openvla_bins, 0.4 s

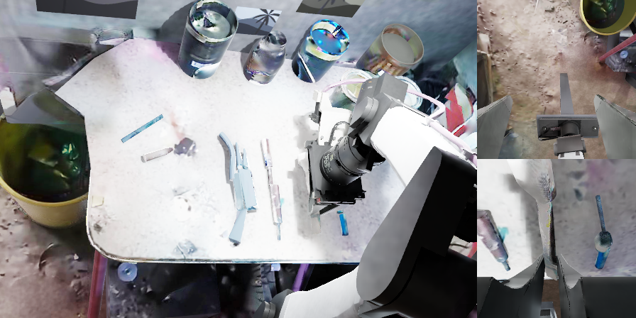R 125 77 786, -26 34 90, 96 6 26, 13. L -398 -102 369, -31 -8 95, 95 1 31, 87. Camera 711, 28 -39 -88

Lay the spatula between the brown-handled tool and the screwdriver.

126 130 133 128 128 128 0 128 128 128 128 128 128 255
